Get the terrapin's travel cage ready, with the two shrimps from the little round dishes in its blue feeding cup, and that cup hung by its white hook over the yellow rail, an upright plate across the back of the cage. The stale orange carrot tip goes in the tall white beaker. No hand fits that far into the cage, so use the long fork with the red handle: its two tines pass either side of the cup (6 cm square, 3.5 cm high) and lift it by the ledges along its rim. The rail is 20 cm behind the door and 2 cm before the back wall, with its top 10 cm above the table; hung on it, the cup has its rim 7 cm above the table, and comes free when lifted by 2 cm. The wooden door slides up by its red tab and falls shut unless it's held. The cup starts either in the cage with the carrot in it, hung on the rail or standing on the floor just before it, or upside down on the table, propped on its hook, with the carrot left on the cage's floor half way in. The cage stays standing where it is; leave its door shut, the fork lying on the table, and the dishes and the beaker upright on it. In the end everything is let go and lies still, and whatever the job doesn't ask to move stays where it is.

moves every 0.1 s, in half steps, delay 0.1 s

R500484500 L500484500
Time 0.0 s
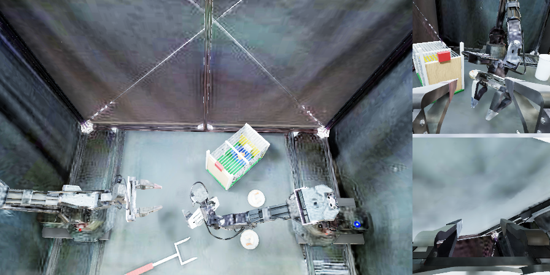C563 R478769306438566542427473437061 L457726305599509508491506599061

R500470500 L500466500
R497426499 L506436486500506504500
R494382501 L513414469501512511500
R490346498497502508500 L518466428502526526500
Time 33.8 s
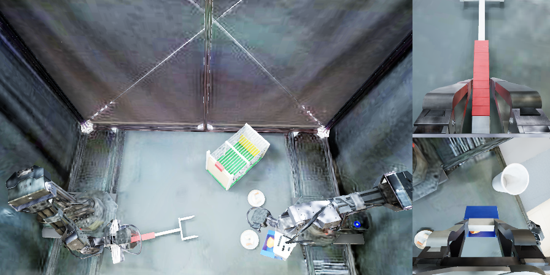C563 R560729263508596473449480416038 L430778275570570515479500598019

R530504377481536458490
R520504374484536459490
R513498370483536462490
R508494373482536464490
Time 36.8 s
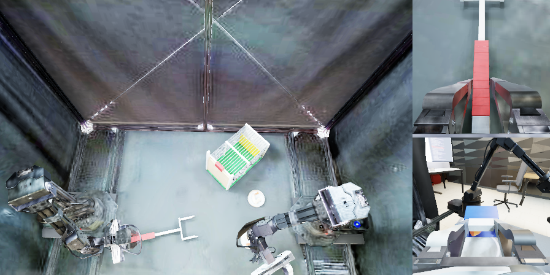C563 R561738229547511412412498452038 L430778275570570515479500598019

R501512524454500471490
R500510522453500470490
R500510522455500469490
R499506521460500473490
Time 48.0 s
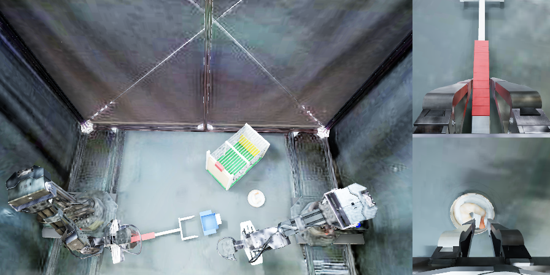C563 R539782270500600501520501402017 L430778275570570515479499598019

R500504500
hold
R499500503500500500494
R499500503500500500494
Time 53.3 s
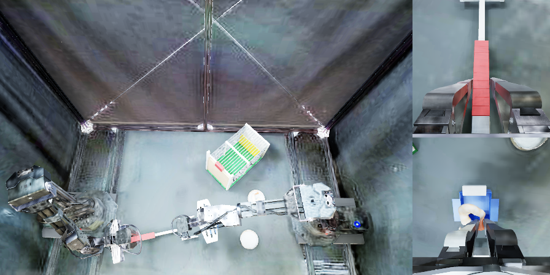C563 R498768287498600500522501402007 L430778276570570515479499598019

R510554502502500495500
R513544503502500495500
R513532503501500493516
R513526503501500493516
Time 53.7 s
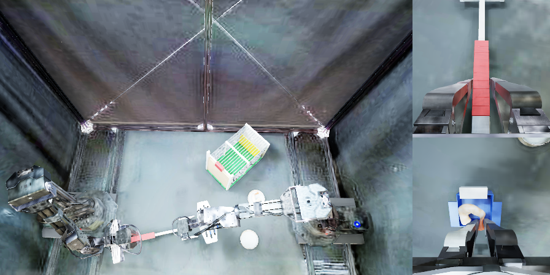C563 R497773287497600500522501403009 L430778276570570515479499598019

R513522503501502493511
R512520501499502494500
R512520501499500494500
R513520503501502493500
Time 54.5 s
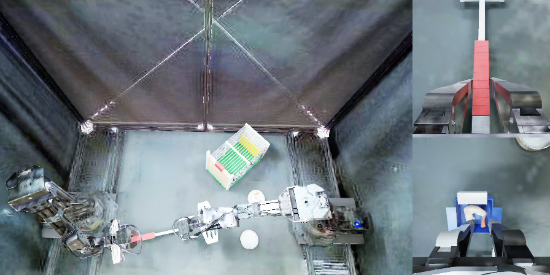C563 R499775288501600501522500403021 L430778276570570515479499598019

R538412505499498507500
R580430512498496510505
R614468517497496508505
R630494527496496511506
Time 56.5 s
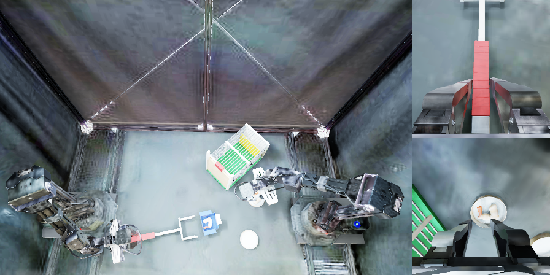C563 R552773321487599496533501406028 L430778276570570515479499598019

hold
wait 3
R498508501500494500500
R496516497500488500500
R496522497500492500500
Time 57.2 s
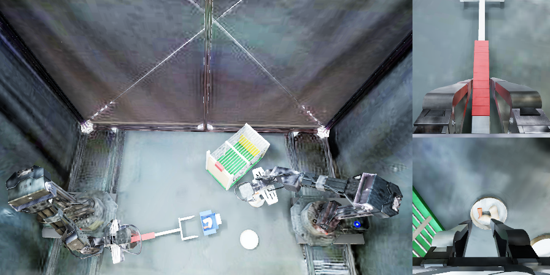C563 R552775321487599496536501407028 L430778276570570515479499598019

R497524499
R496520497
R499518498
R500516496
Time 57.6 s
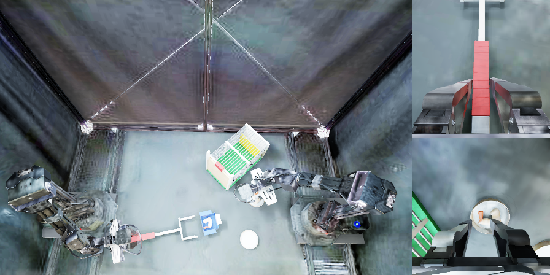C563 R552778321487599496536501407028 L430778276570570515479499598019

R500516496
R499512494
R501508493500498500494
R502504490499498498494
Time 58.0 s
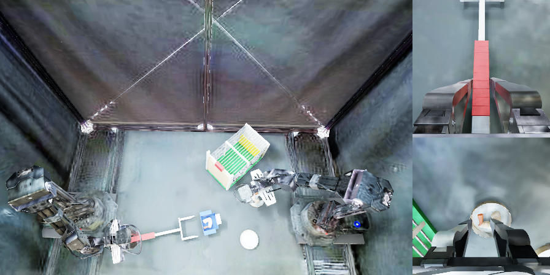C563 R552780321487599496536501407028 L430778276570570515479499598019

R500506491499498498489
R499508494500498500492
R498508496500498500495
R496508497
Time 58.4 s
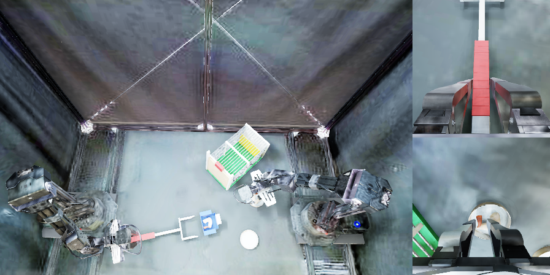C563 R552782321487599496536501407016 L430778276570570515479499598019

R498506496
hold
R498500496500498500494
R498500496500498500494
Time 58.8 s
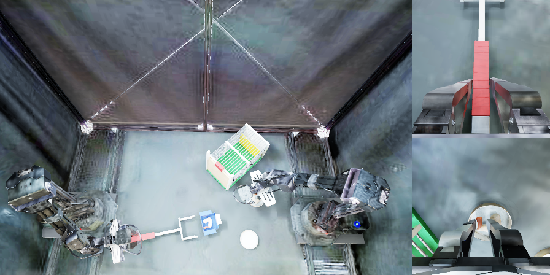C563 R552782321487599495536500407014 L430778276570570515479499598019

R498500496500498500493
R499500498500498500494
R500500500500498500495
R500498500500500500495
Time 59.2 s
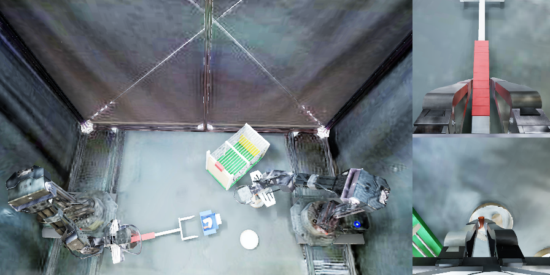C563 R552782320487599495537500407007 L430778276570570515479499598019

R500500500500500500495
R500500500500500500504
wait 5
R500486500
R500472500
R487438488
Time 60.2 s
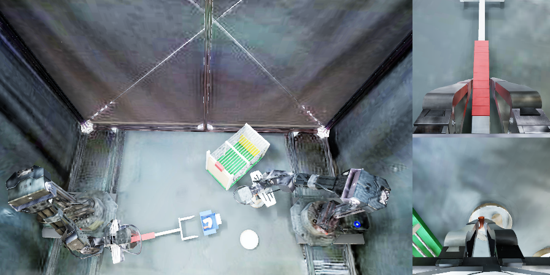C563 R553782320488599495537500407007 L430778276570570515479499598019

R477412480501504502500
R451420446502506504500
R430440419502506504500
R410458404504504503500
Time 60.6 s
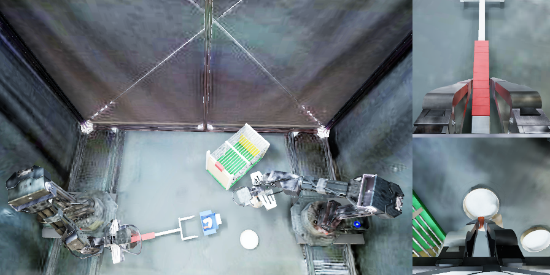C563 R549771313489599494533499406007 L430778276570570515479499598019

R402462406504506503500
R385466428502508504500
R374466445502508504500
R363466472502510504500
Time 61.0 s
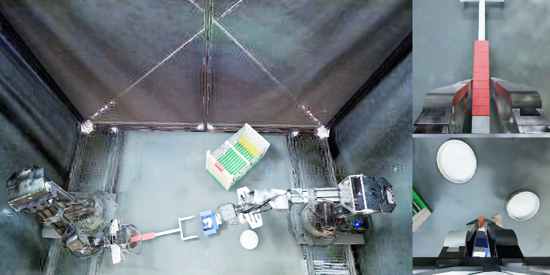C563 R532765297489599496529499404007 L430778276570570515479499598019

R358466488502510504500
R364472501502508504500
R373480505501508506500
R416498506501506506500
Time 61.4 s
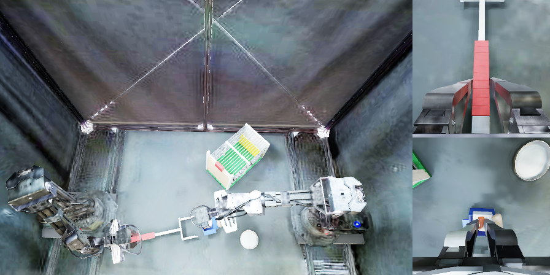C563 R509763295489599497524499403007 L430778276570570515479499598019

R453510504501504506500
R477504503
R481492503501502506500
R485484501501502506500
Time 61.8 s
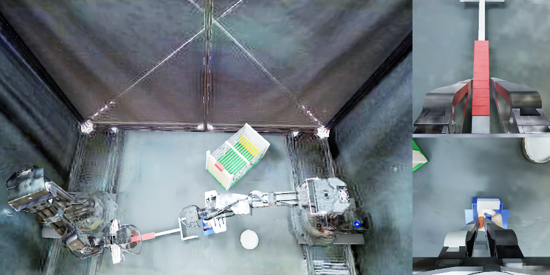C563 R503766295489599497523499403007 L430778276570570515479499598019

R485482501501502506500
R485482501501500506500
R486482503501500506500
R490486503
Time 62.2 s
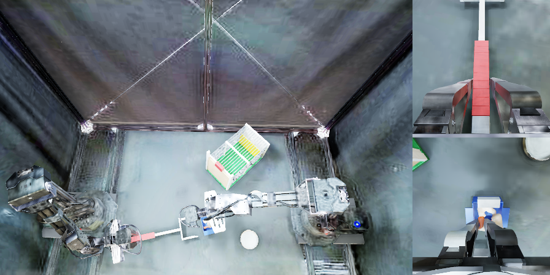C563 R502766295489599497522500403007 L430778276570570515479499598019

R494490501
R496492502
R498492501
R498492501
R498494501
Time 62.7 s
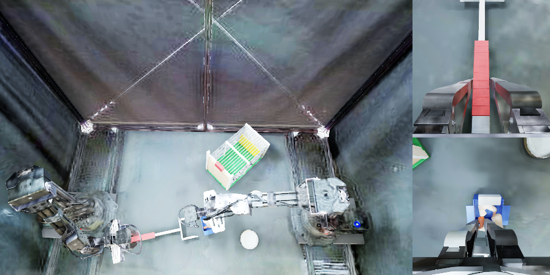C563 R501765295488599497522500403007 L430778276570570515479499598019

R498496501
hold
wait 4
R500512500
R500522500
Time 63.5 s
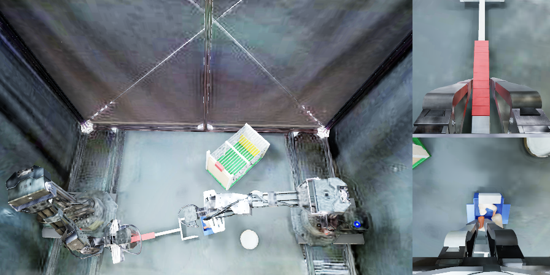C563 R501764295487599497522500403007 L430778276570570515479499598019

R500538500
R504556498
R508566498499500494500
R508564498499498494500
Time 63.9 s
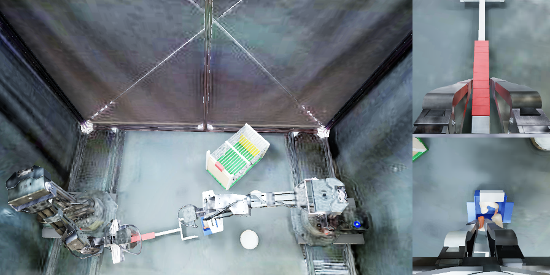C563 R499768295484599498522501402007 L430778276570570515479499598019

R510554497499498494500
R513544498499498494500
R514534497499498494516
R514526497499498494516
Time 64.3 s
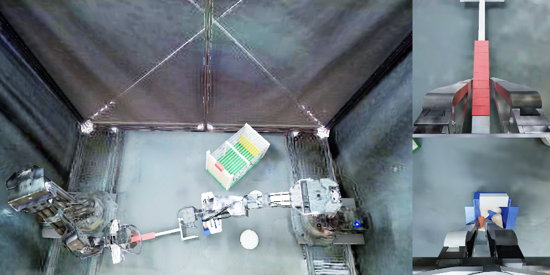C563 R498773295484599497522501402009 L430778276570570515479499598019

R514522497501498493511
R515522499501498493500
R514522497499498494500
R514522497499498494500
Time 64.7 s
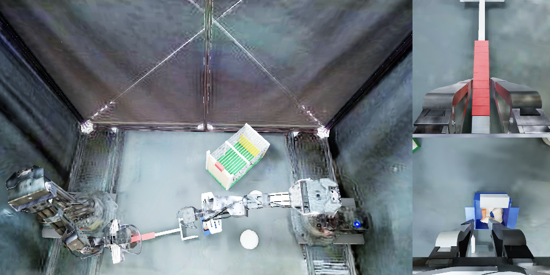C563 R498774295484599498522501402022 L430778276570570515479499598019

R512516496
R508494498
R504472498
R502426499
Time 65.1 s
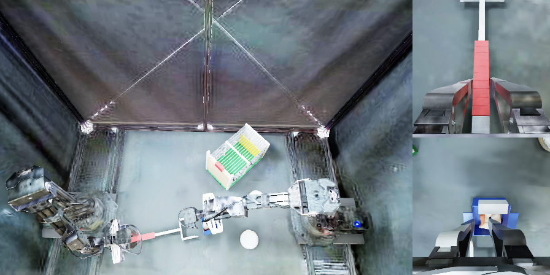C563 R500775295487599497522500403022 L430778276570570515479499598019

R495380498
R489348505501504506500
R491338513502510508500
R496368558505538511500
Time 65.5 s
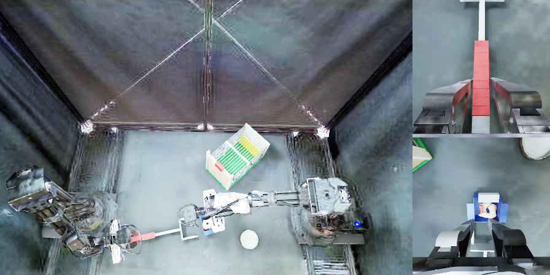C563 R501758295489599497522500402022 L430778276570570515479499598019

R500400598507566514500
R509424630509582518519
R515428638508586521519
R523428631509584522511
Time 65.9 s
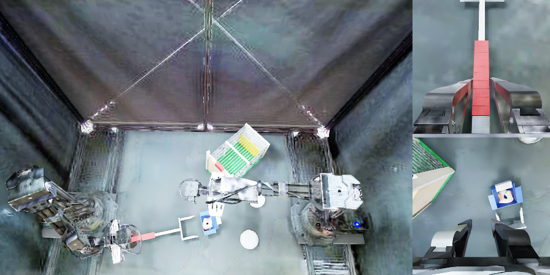C563 R503743310484598506483503401034 L430778276570570515479499598019

R531428628509584522500
R539436622509580522500
R543442617508578521500
R529476580505550515500
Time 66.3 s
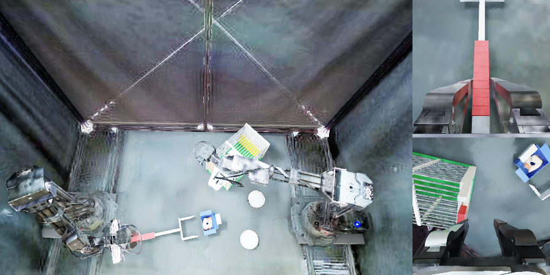C563 R508733331479596520437502423040 L430778276570570515479499598019

R512510546504522507500
R501516515504506503500
R500506509
R502502508
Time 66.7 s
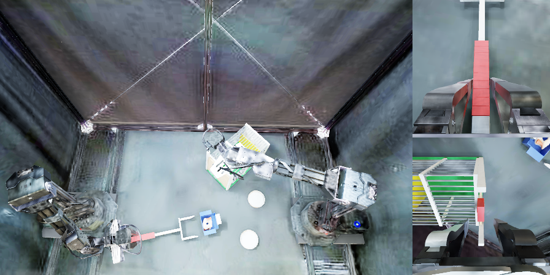C563 R510733338478594525426500433040 L430778276570570515479499598019

R501500506
R501500506
R500500504
R502500504
hold
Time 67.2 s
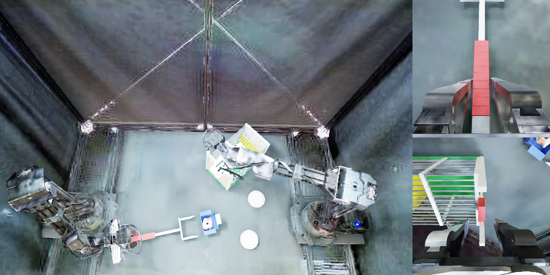C563 R510733339478594526425500433040 L430778276570570515479499598019

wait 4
R499510503 L512502496500498500490
R497518504 L526502494500496500490
R496530504 L541500497
R495540507 L549498500497496499490
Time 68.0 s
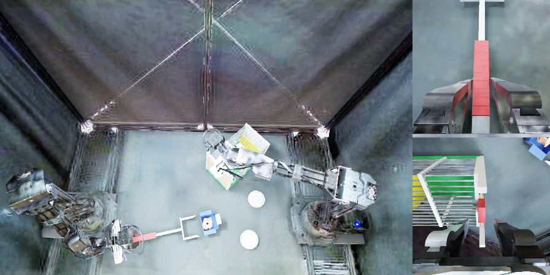C563 R510735339477594526425500433040 L432779275570570517478499598019

R496540506 L554498504
R496538506 L555498506
R498530505 L555498506
R498522505 L555496506
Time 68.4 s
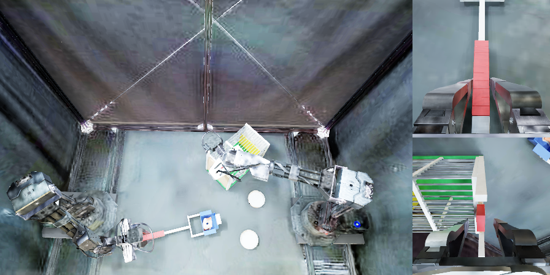C563 R509741339477594526425500433040 L441779277569570517476500597019

R501512506 L550496506
R502508504 L547494504
R502504504 L538496501
R499504503 L533494499
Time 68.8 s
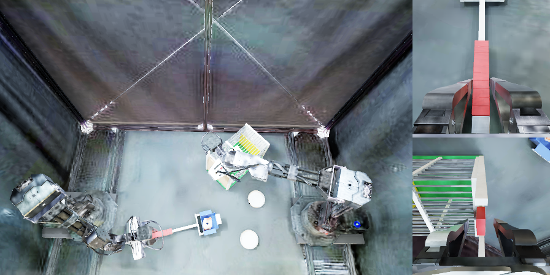C563 R509743340477594526425500433040 L448779279569571517476500597019

R499504503500502500461 L521486496
R501502502500500500461 L512478496
R501502502500500500474 L508466494
R501502502500500500488 L509456496
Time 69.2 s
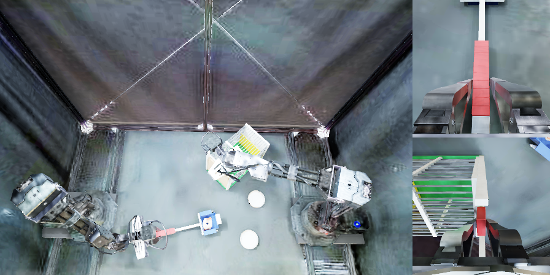C563 R509743340477594526425500434014 L451778279568571518477498597019

R501502502500500500487 L511446504498488496490
R501502502500500500487 L514438515496478497490
L519442524496466496490
L521450529496460496490
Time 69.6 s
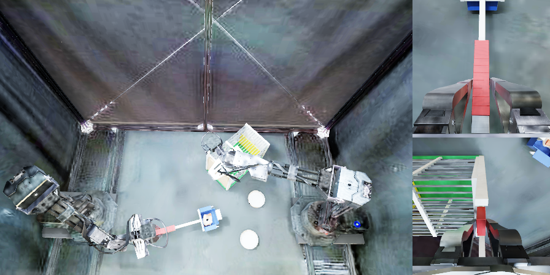C563 R509743340477594526425500434014 L452769282566571525468498595019

L523456533496458496490
L523458533496460496490
R501484502 L523460533498460496490
R501466502 L524460535499460498490
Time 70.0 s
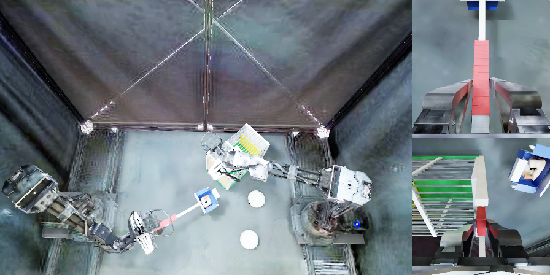C563 R509743340477594526425500434014 L454764288560570538447499585019

R501438502 L526470529499470498490
R501414502 L528478524498482496490
R499426503 L522484513498492496490
R500422500 L515486504
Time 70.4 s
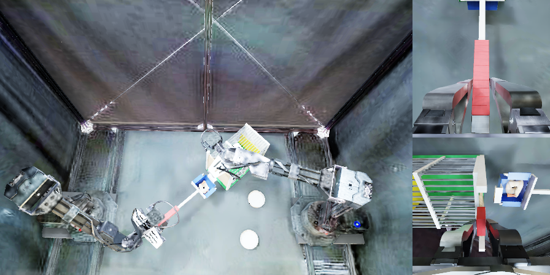C563 R509736340479594526425501434014 L457761293552570548433499574019

R501414502 L513488498
R501422502 L511490495
R501428502 L511490495
R501432502 L511490495
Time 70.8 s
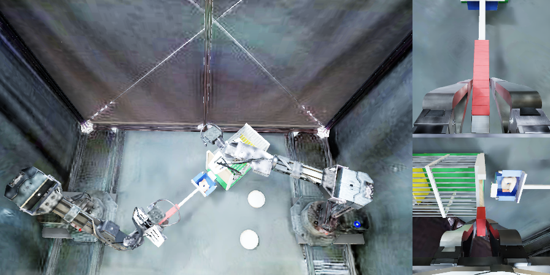C563 R509726340479594525425501434014 L458761294552570549432499574019

R501432502 L511490495
R501440502 L509490496
R501452502 L507492496
R501458502 L504496498
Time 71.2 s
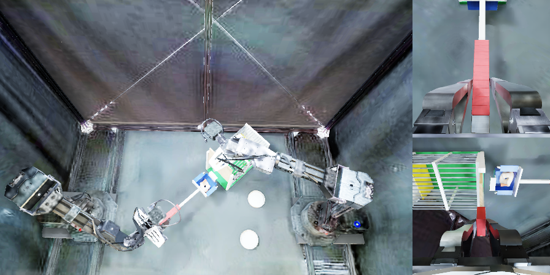C563 R509719340479594526425501434014 L459760294552570548433499574019

R501462502 L502496499
R501464502
R501466502
R501470502
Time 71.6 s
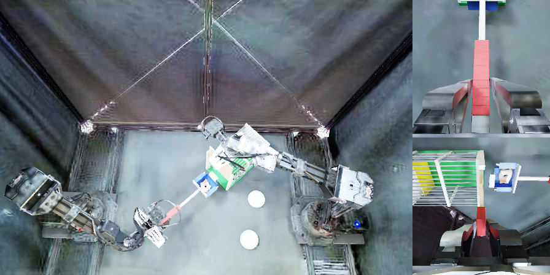C563 R509715340478594526425501434014 L459760294553570548433500574019

R501472502
R501478502
R501482502
R501486502
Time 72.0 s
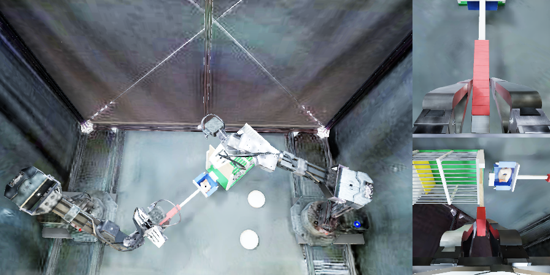C563 R509712340478594526425501434014 L459759293553570548433500574019

R501488502
R501488502
R501488502
R501488502
R500492500
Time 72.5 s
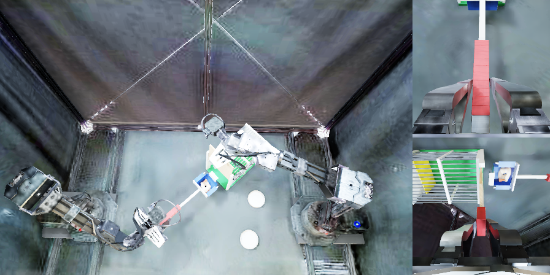C563 R509711340478594526425501434014 L459759293553570548433500574019

R501494502
hold
hold
L509500509
L518500518
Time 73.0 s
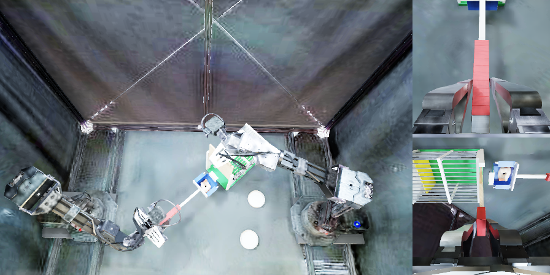C563 R509711340478594526425501434014 L459759293553570548433500574019

L535500534502498499490
L547502544
L555502551
L558504554503500501490
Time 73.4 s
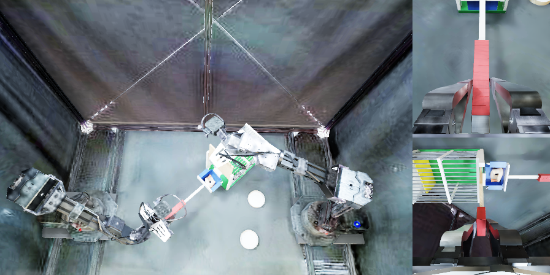C563 R509711340478594526425500434014 L465759299553569548433500574019

L560502553
L562502552504500498490
L562502552
L562502552
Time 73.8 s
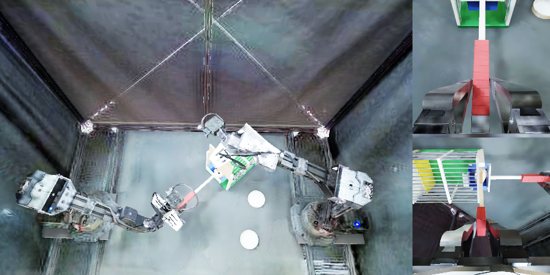C563 R509711340478594526425500434014 L476760310554568550432500574019

L562502552
L562502552502500499490
L561502550
L561502550
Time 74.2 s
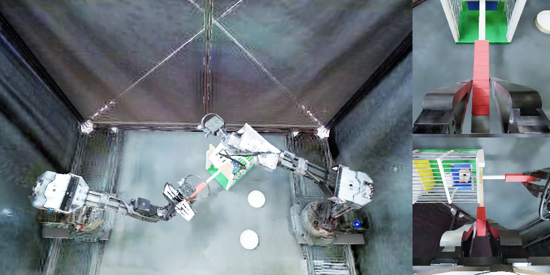C563 R509711340478594526425500434014 L485760318554568550432499574019

L559502551501500497490
L555500546
L538498532
L535498525
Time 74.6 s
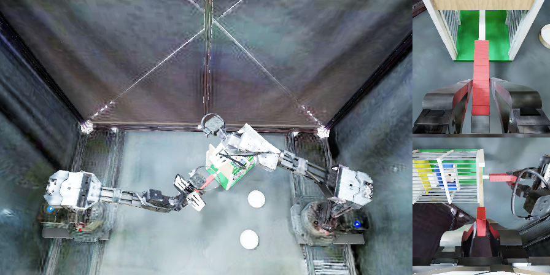C563 R509711340477594526425500434014 L495761327554567551432499573019

L531500522
L531498522
L527496522
L520496517
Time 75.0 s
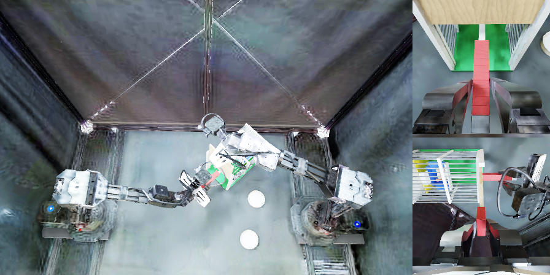C563 R509711340477594526425500434014 L499761330554567551433499574019

L517496512
L518494509
L517496512501500497490
L518494513
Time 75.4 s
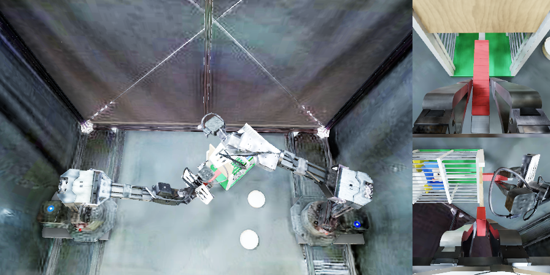C563 R509711340477594526425500434014 L502762332554567551433499574019

L520494513
L513494509
L509494504
L507492501
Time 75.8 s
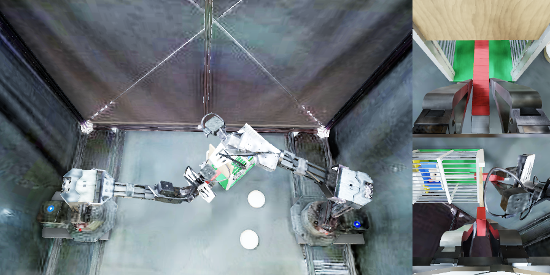C563 R509711340477594526425500434014 L503762334554567551432498574019

L507494501
L504496500
L504496500
L504494500
L503496501
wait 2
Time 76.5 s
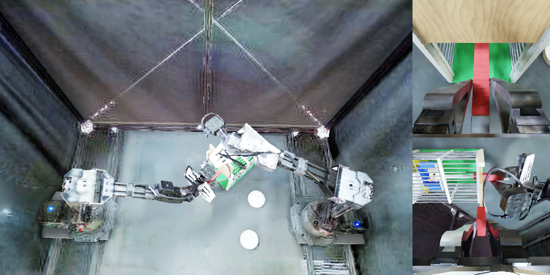C563 R509711340477594526425500434014 L504761334555566551432499574019

hold
L500508500
L501516497
L499532498
L498538496
L495546498
